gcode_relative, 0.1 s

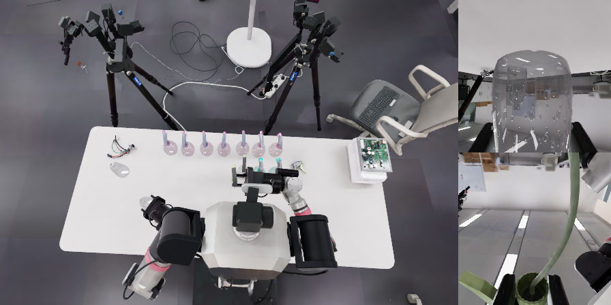R 211 38 397, 0 99 14, -100 0 0, 28. L 123 467 155, 40 74 -54, -88 48 0, 66. Camera -6 52 1386, 32 2 -95, 5 -100 0

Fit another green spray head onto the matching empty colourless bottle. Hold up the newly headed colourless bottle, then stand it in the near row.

T1 G91 G1 X0.0 Y0.0 Z0.0 A0.0 B0.0 C0.0 S0.0
T2 G91 G1 X27.8 Y-33.1 Z-7.2 A-1.8 B0.5 C-8.1 S25.8
